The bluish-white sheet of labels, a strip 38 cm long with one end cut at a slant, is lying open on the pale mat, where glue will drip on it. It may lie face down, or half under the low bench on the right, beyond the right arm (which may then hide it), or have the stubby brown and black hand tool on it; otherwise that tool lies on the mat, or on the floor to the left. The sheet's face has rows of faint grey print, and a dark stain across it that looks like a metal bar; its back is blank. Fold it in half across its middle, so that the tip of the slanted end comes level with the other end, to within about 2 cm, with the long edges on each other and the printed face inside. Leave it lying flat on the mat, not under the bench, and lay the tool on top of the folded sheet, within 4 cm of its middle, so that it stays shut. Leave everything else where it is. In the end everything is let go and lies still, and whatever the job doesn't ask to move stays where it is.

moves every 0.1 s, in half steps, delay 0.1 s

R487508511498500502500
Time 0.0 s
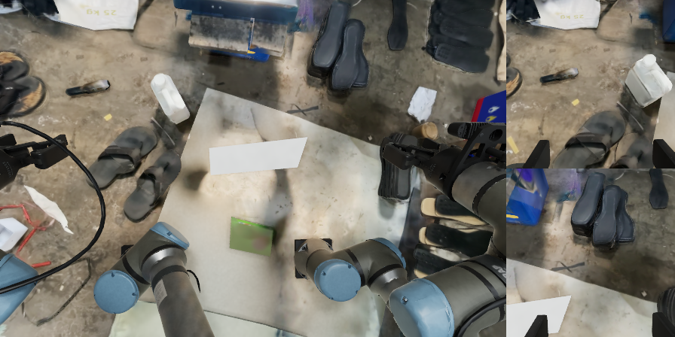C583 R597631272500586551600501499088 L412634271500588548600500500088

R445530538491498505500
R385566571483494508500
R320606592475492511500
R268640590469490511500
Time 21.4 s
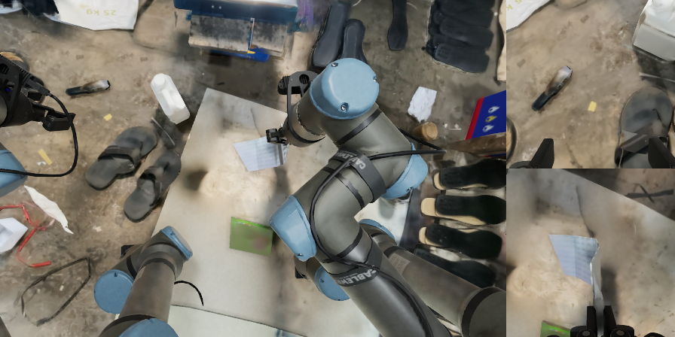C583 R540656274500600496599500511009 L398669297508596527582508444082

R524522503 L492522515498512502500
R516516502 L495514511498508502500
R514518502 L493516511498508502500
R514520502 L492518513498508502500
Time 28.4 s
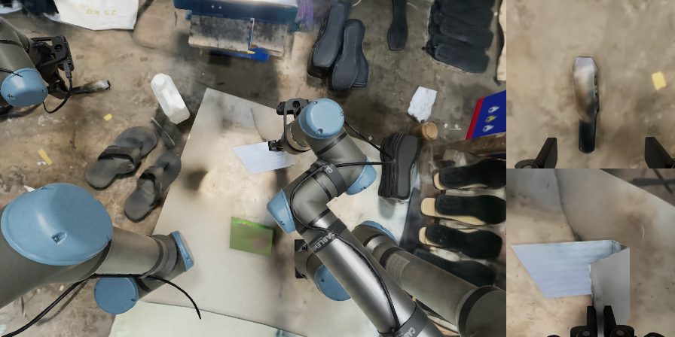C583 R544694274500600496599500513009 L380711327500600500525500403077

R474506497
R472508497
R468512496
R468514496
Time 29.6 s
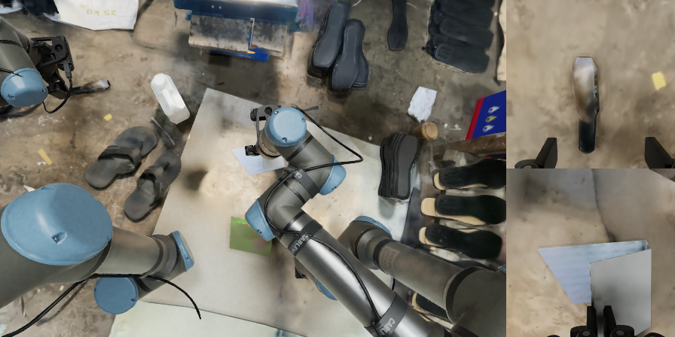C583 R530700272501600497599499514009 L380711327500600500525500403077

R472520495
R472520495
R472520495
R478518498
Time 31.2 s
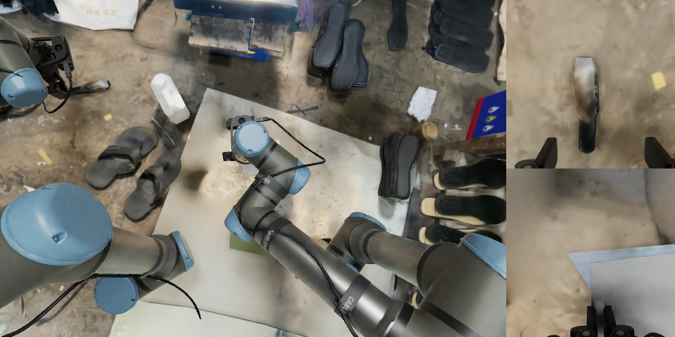C583 R514716269501600498599499513009 L380711327500600500525500403077

R486532498
R484530498502502500492
R486530498
R488526497
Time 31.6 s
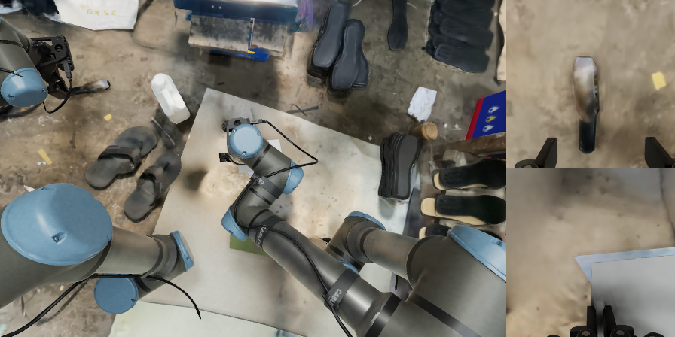C583 R511721269501600499599500513009 L380711327500600500525500403077

R492524499
R492522499
R494522499
R496522500
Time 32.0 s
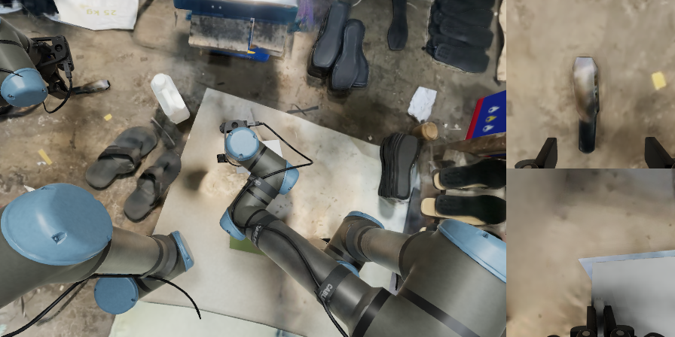C583 R510725269501600499599500513009 L380711327500600500525500403077

R496520500
R496518500
R496516500
R498514500
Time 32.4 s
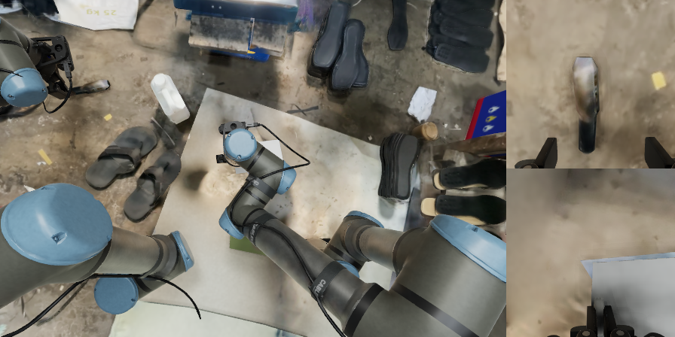C583 R509728269501600499599500513009 L380711327500600500525500403077

R498514500
R498512498
R496512498
R496510500
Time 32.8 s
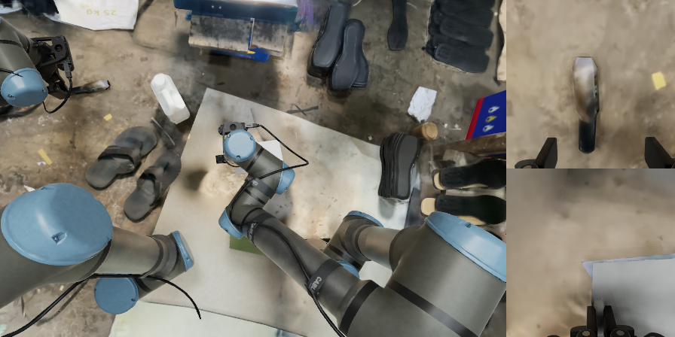C583 R509730268501600499599500513009 L380711327500600500525500403077

R498510500
R498508500
R498508500
R498508500
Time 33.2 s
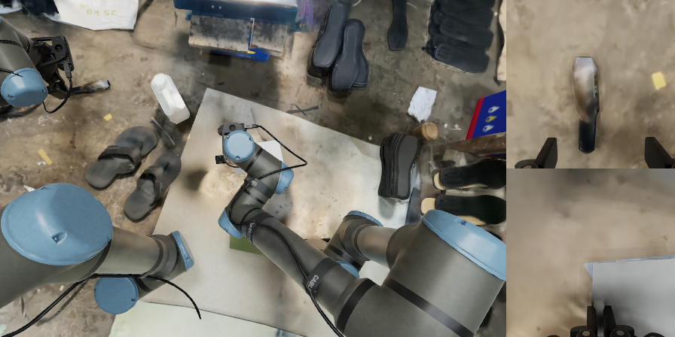C583 R508731268501600499599499513009 L380711327500600500525500403077

R498508500
R500508500
R498508500
R500506500
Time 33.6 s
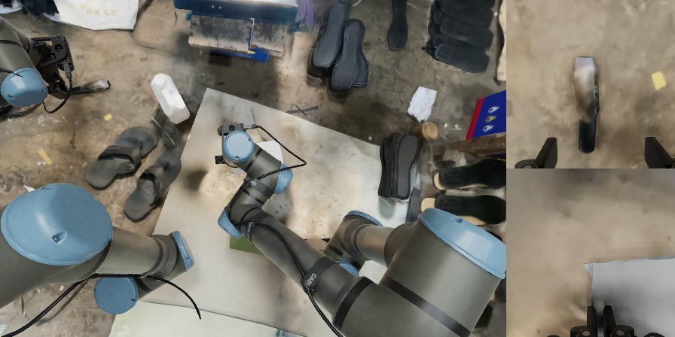C583 R508732268501600499599500513009 L380711327500600500525500403077

R498506500
R498506500
R498508500
R498508500
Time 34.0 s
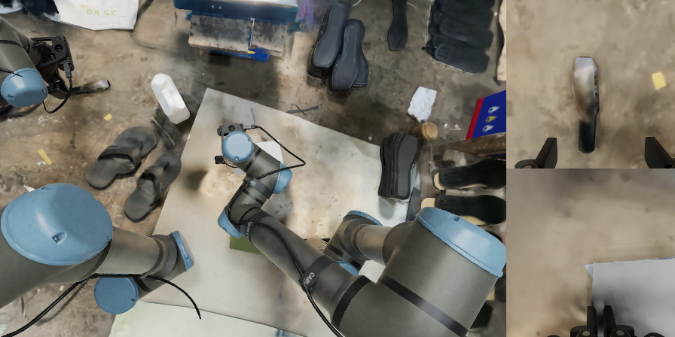C583 R508733268501600499599500513009 L380711327500600500525500403077

R500506500
R500504500
hold
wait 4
R500500500502500500525
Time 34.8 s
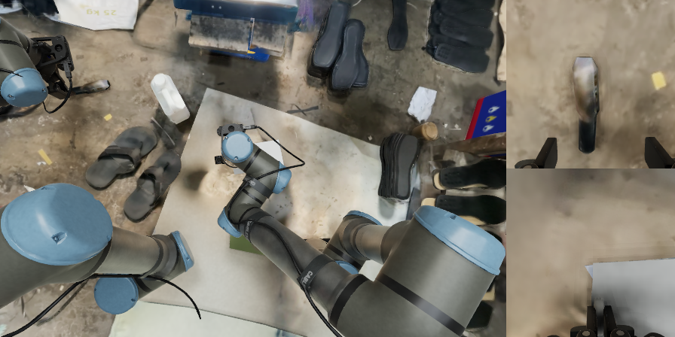C583 R508734268501600499599499513009 L380711327500600500525500403077

R500500500502500500525
R500500500502500500525
R498498500500500500514
hold
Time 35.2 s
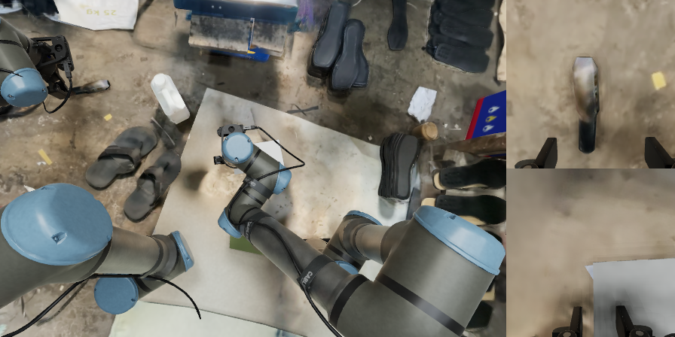C583 R508734268501600500599499513034 L380711327500600500525499403077

hold
hold
hold
hold
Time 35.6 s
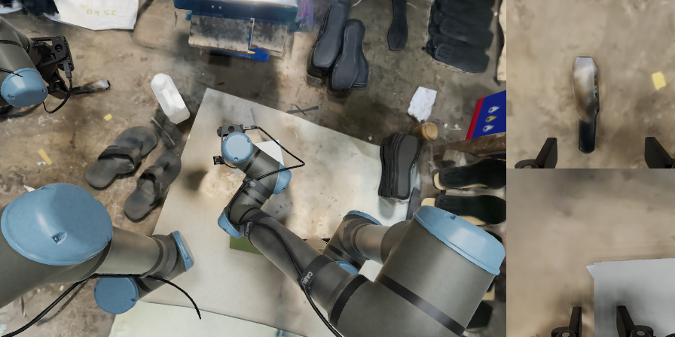C583 R508734268501600500599499513034 L380711327500600500525499403077

hold
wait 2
R502462500
R504422500
R516402502
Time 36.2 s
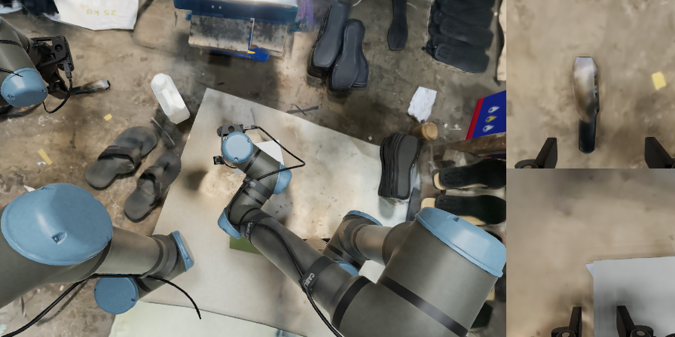C583 R508728268501600500599499513034 L380711327500600500525499403077

R528414501
R552420502
R568414502
R580410501
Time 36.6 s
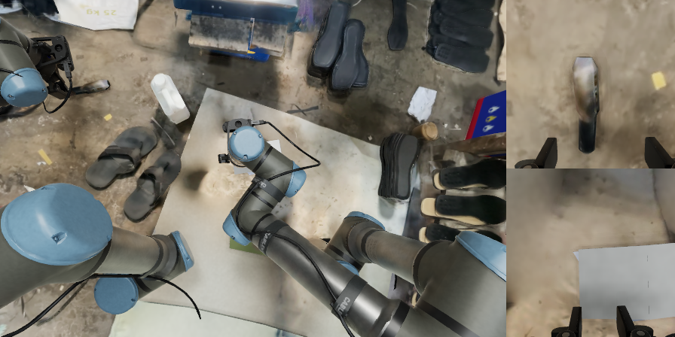C583 R514714268501600500599499513034 L380711327500600500525499403077

R580410501
R580410501
R582410501
R580408501
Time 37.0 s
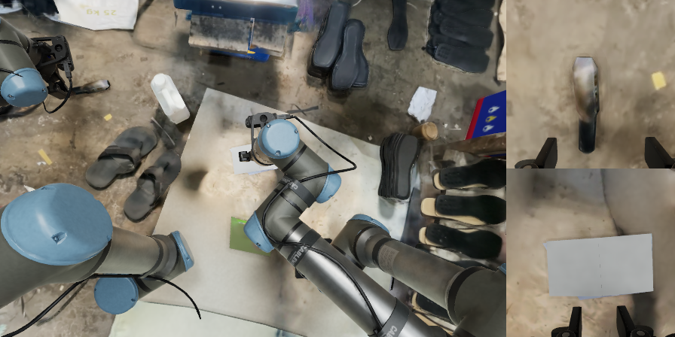C583 R529698268501600500599499513034 L380711327500600500525499403077

R580408501
R580408501
R582410501
R582410501
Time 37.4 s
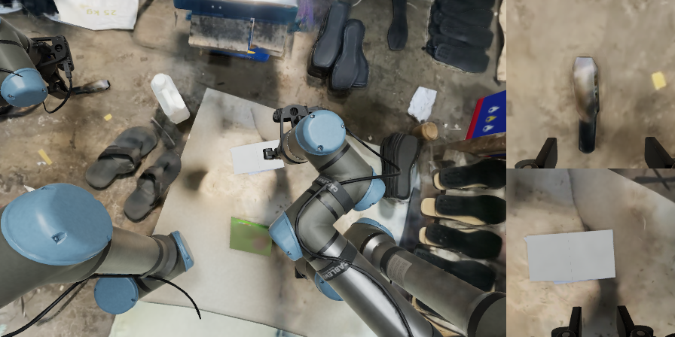C583 R545679268501600500599499513034 L380711327500600500525499403077

R580410501
R580408501
R580408501
R582408501
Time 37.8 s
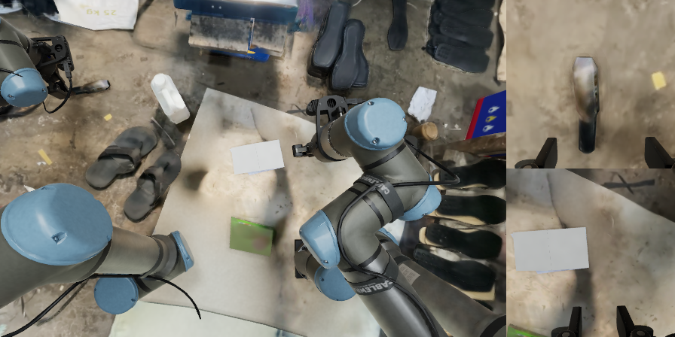C583 R558664268501600500599499513034 L380711327500600500525499403077

R582410501
R582410501
R580410501
R581410499
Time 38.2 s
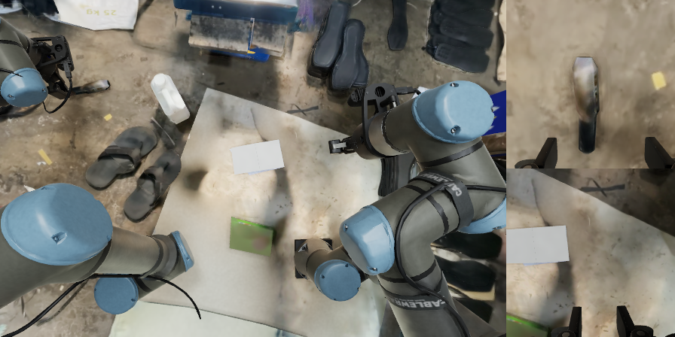C583 R573647269501600500599499513034 L380711327500600500525499403077

R580412501
R582412501
R582410501
R552444500
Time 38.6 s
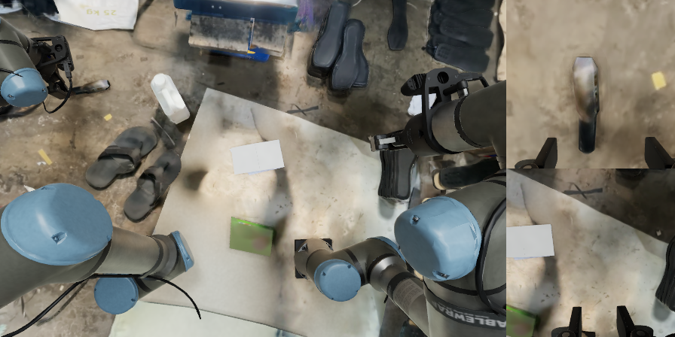C583 R590629269501600500599499513034 L380711327500600500525499403077

R522478500
hold
hold
hold
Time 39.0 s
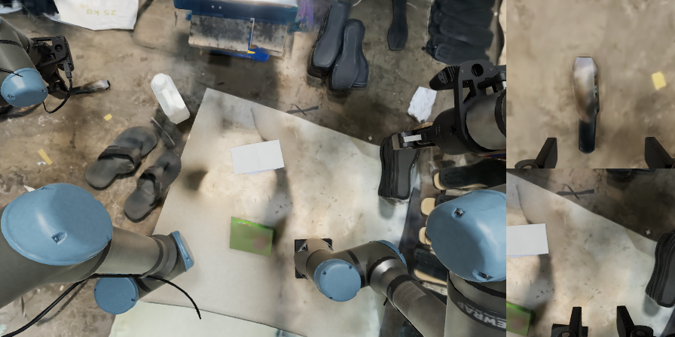C583 R593626269501600500599499513034 L380711327500600500525499403077

L504512502
L505522507
L509532509
L509530511500498502500
L509532511
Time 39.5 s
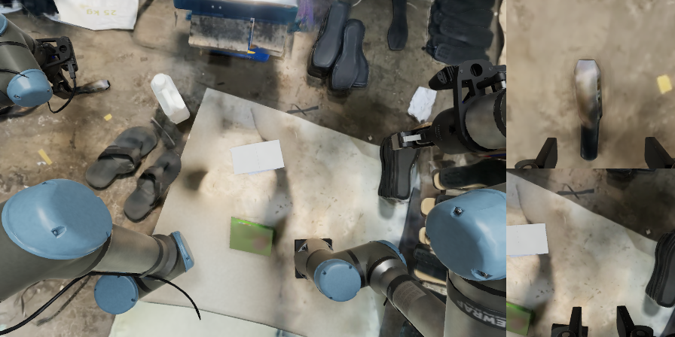C583 R593626269501600500599499513034 L381716328500600500525500403077

L507532511
L507532509
L507530509500498500500
L506530505
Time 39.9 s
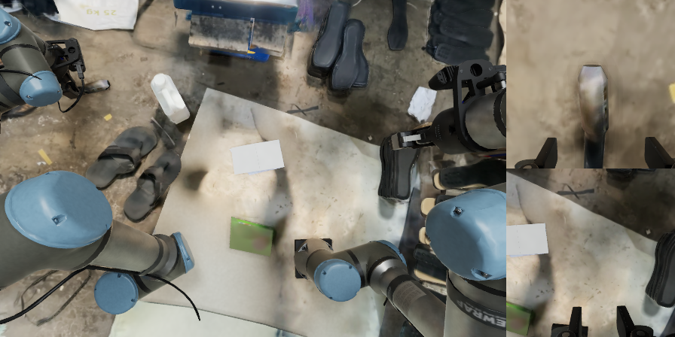C583 R593626269501600500599499513034 L382721330500600500526500403077

L504532502
L504534500
L502534502
L502534502
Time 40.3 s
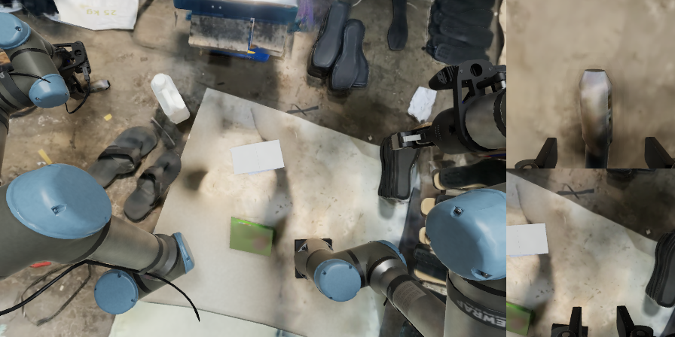C583 R593626269501600500599499513034 L383726331500600500527500404077

L502534502
L502534500
L502528500
L502522500
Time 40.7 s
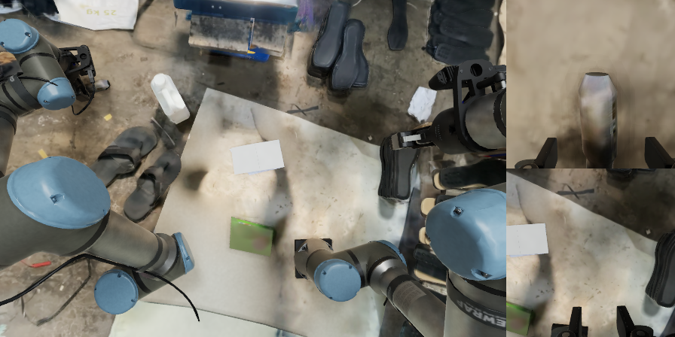C583 R593626269501600500599499513034 L383732331500600500527500404077

L502516500
L500516500
L500518500
L500512500
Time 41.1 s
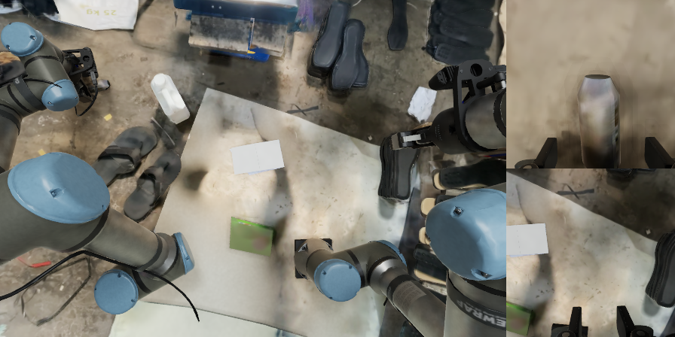C583 R593626269501600500599499513034 L383735331500600500527500404077

L500506498
L500500498500498500460
L500500498500498500460
L500500500500500500460
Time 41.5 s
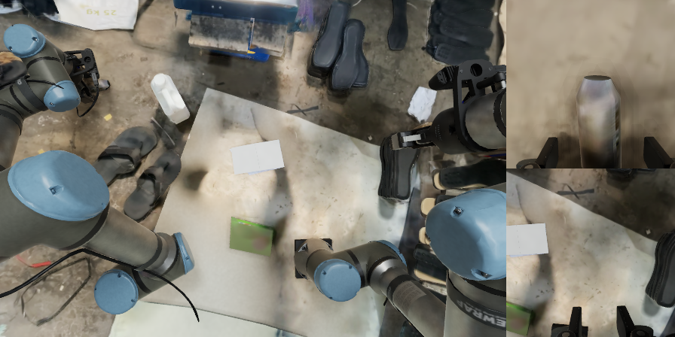C583 R593626269501600500599499513034 L383736331500600500528500404058

L500500500500500500460
L500500500500500500460
L500500500500500500463
L500500500500500500464
